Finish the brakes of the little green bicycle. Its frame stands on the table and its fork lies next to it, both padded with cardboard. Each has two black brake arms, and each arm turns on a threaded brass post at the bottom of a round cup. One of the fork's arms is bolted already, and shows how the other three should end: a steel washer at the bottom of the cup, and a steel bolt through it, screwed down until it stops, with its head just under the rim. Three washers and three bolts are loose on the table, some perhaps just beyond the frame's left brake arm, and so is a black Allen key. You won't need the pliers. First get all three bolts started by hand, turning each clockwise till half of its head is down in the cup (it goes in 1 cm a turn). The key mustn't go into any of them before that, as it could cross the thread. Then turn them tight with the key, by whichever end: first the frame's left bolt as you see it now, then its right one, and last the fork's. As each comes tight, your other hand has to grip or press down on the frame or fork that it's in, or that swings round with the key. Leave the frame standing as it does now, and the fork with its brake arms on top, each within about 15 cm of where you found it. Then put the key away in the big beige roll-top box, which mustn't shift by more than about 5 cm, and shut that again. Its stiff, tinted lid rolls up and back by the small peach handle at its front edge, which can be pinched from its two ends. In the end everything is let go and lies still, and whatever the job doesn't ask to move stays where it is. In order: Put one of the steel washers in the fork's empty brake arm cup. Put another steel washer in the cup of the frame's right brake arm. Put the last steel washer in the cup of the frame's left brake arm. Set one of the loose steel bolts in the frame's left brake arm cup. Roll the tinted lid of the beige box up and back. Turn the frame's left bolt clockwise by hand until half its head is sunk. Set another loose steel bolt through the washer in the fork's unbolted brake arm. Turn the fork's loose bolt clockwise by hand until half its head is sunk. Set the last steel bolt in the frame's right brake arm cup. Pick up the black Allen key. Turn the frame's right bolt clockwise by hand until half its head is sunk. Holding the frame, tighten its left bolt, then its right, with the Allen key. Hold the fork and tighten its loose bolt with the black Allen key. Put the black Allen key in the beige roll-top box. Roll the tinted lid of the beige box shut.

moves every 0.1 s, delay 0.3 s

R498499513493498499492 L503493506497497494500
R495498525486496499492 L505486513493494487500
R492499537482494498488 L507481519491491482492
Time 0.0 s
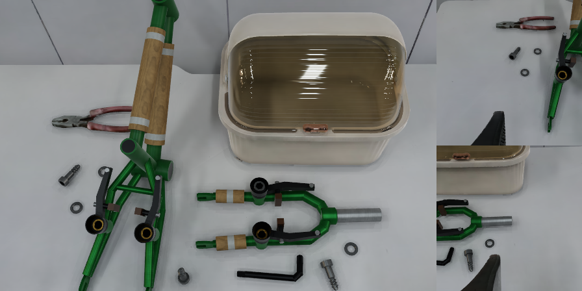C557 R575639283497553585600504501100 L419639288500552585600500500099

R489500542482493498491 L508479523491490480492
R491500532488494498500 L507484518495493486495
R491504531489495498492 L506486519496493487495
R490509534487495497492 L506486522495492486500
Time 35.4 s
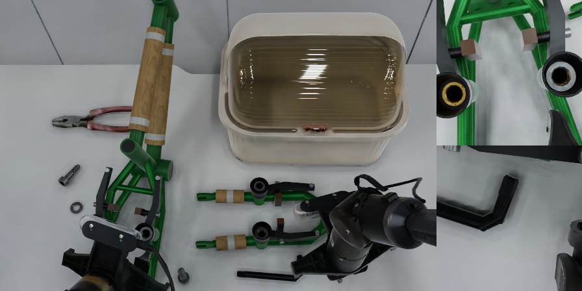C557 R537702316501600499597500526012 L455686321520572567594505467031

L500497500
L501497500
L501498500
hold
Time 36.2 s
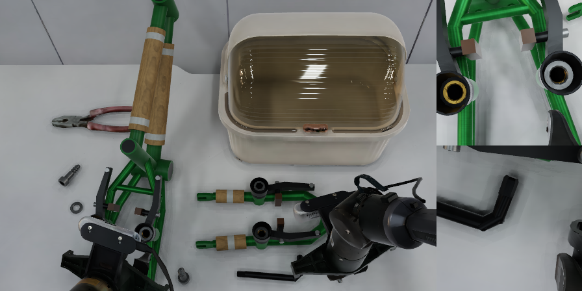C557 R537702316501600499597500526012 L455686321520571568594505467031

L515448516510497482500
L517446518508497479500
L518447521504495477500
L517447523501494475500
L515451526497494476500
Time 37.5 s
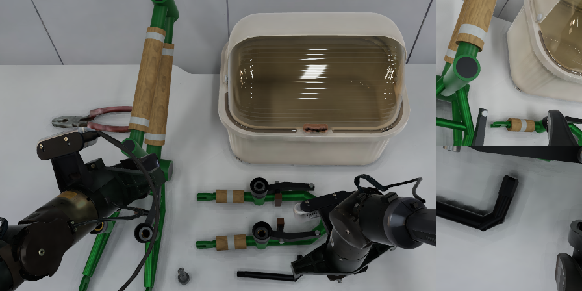C557 R537702316501600499597500526012 L464646342539553575585449492031

L470514524479484497500
L468519521480484498500
L466521520480483499500
L465525518480483500500
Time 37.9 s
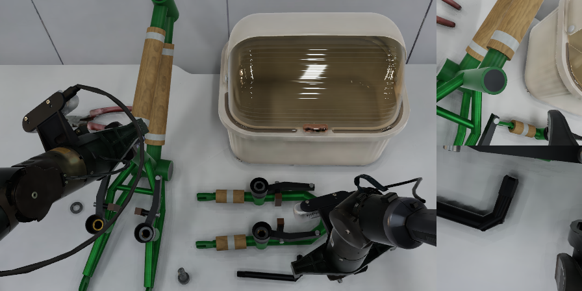C557 R537702316501600499597500526012 L457646351533565568580442517031

L464527516480483500500
L463530512481483500500
L463532510481484501500
L474523507486488501500
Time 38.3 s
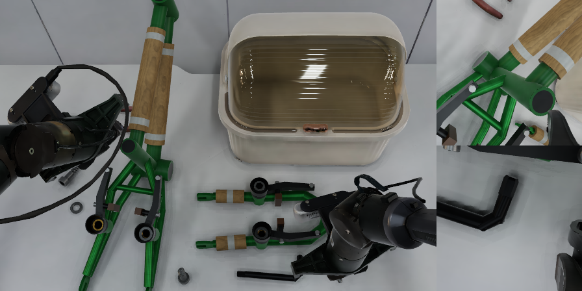C557 R537702316501600499597500526012 L446654358521580556572449546031

L475524504487489502504
L473528503486488502500
L475525503487490502500
L475530500486490502500
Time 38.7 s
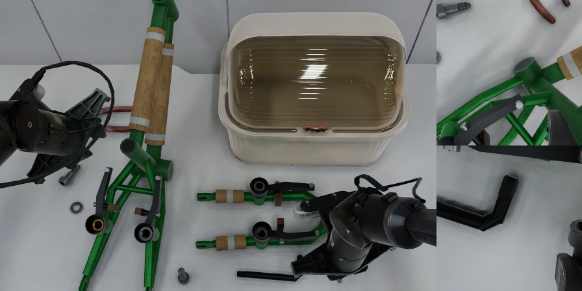C557 R537702316501600499597500526012 L438662360513588545565458563031

L476533499485490502500
L477532498486490502500
L479535495485491502500
L480538493485492502500
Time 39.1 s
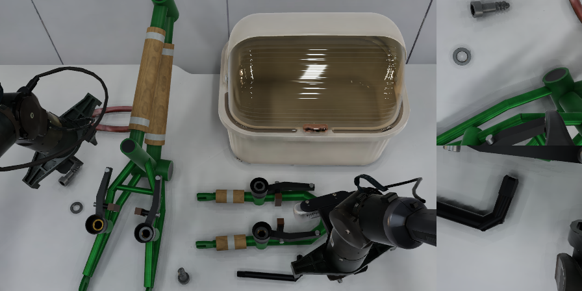C557 R537702316501600499597500526012 L432671361508594534559468574034

L481538492485493502500
L485528494489494502500
L489523494490496502500
L491521494492497502500
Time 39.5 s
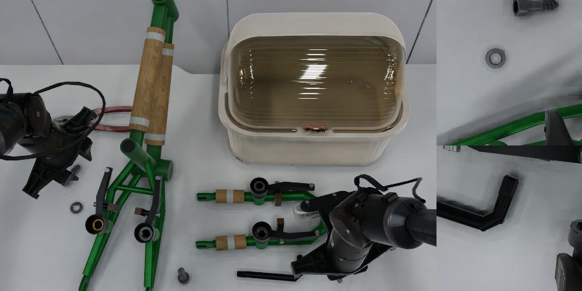C557 R537702316501600499597500526012 L426682359504598520552481583034

L492521493492498502500
L492519493492498501500
L492516494493498501500
L493513495494498501500
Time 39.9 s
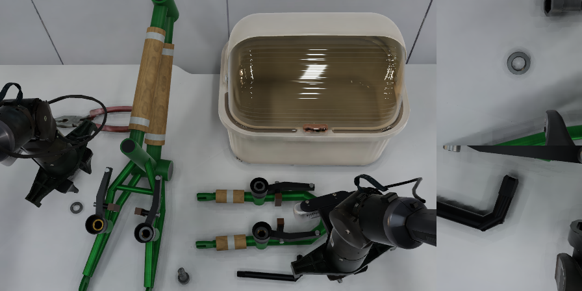C557 R537702316501600499597500526012 L424691357502599510550490586034

L493511496495498501500
L493510496495498501500
L493510496495498501500
L493510496495498501500
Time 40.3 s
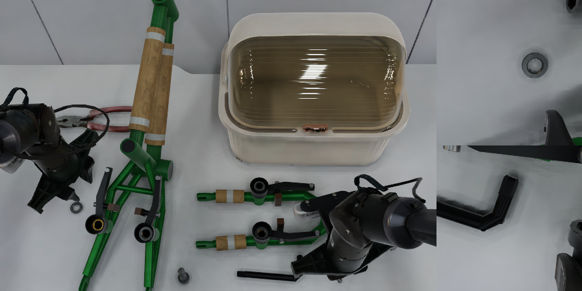C557 R537702316501600499597500526012 L424695356502600506549494587034

L494508497496498501500
L494505497497498501500
L494503498498498501500
L494502498
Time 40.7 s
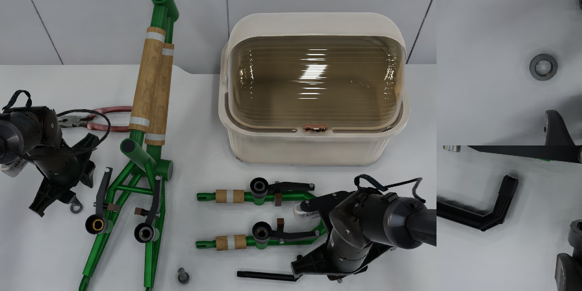C557 R537702316501600499597500526012 L423698355502600503549497587034

L494502498
L494502498
L495502499
L497501499
hold
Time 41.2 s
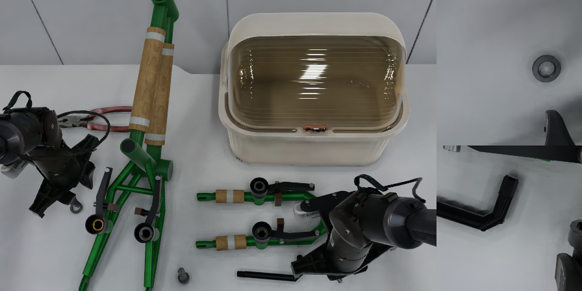C557 R537702316501600499597500526012 L423698355501600502548498588034

hold
hold
hold
L495510500
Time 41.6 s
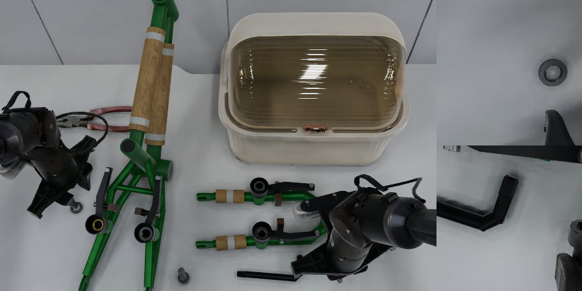C557 R537702316501600499597500526012 L422699354501600501547499588034

L491517499
L488521500
L489520499
L493515498
L496514498
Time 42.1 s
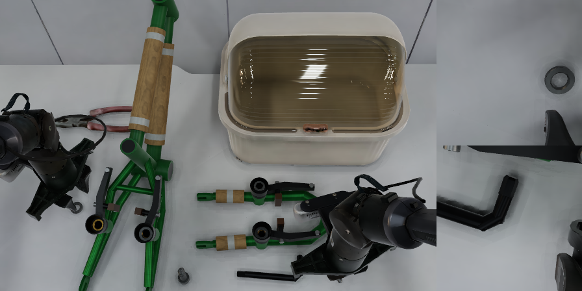C557 R537702316501600499597500526012 L420702354500600500546500589034

L498512498
L499512498
L499512497
L500509497
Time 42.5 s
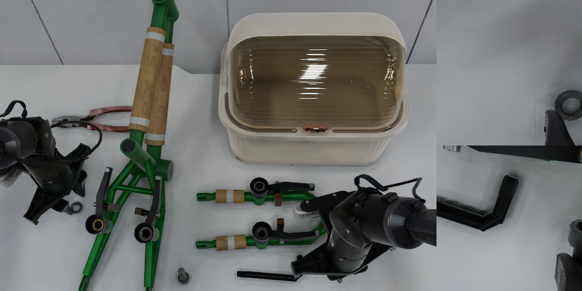C557 R537702316501600499597500526012 L417706354500600500546500589034

L500508497
L501508498
L501508498
L501508498
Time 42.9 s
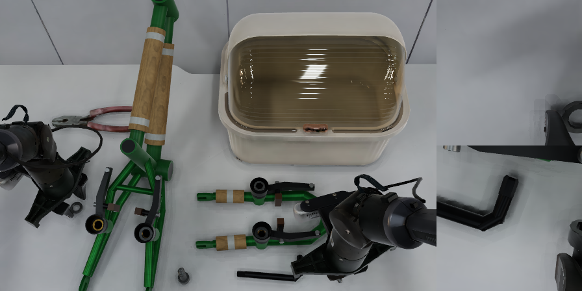C557 R537702316501600499597500526012 L417709354500600500546500589034

L501505498
L501504498
L501503498500501500466
L501502498500501500466
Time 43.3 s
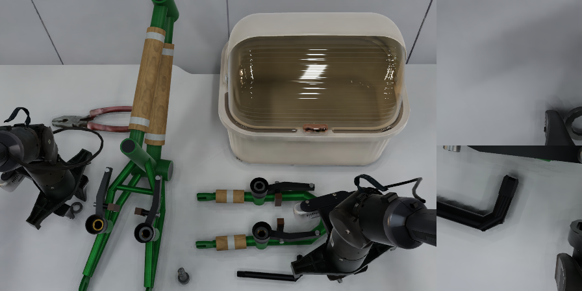C557 R537702316501600499597500526012 L417711354500600500546500589034

L501502498500501500478
L501502498500501500478
L501502498500501500478
L501502498
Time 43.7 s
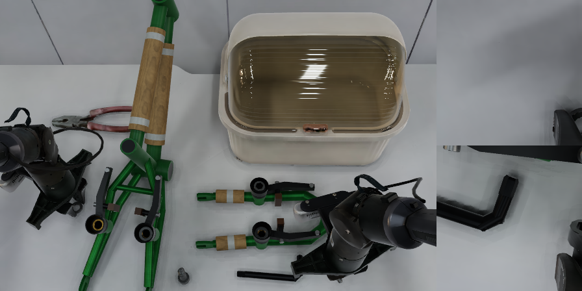C557 R537702316501600499597500526012 L417711354500600500546500589023

L501502498
L501502498
L501502498
L501502498
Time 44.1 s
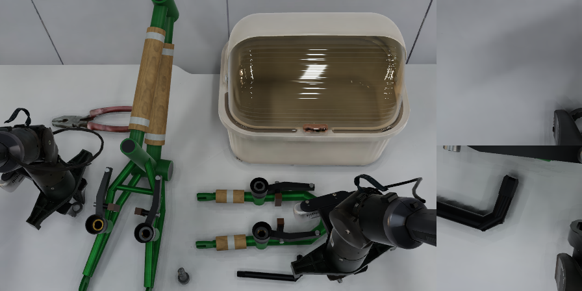C557 R537702316501600499597500526012 L417711354500600501547499588023

L501502498
L501502498
L501502498
L501502498
L501502498
L502480499
L503458500
L509444501506498501490
L513437504513495501490
L522438501517492500490
L527442496518490499490
L532448487518488497490
L535453481517487495490
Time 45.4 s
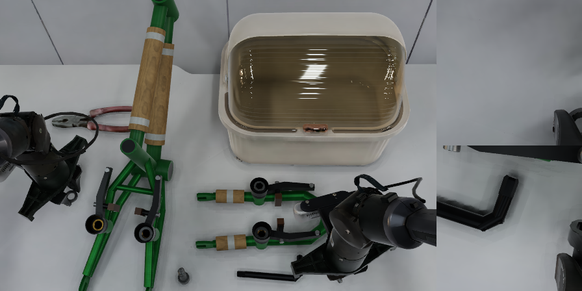C557 R537702316501600499597500526012 L419695354500600507545494589023

L533466476514487493490
L529476475512488492490
L524483476509489493490
L516488486507493495490
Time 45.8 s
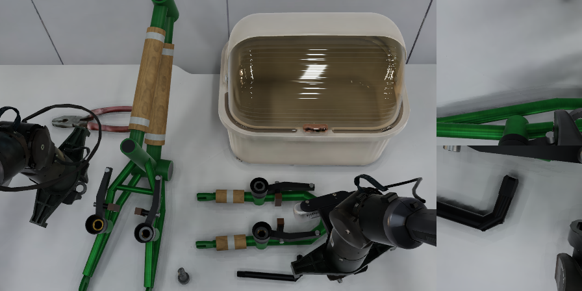C557 R537702316501600499597500526012 L429680348501597525533476591023

L512494489504494496490
L510498490503496497490
L510500489501496497490
L508500491501497498490
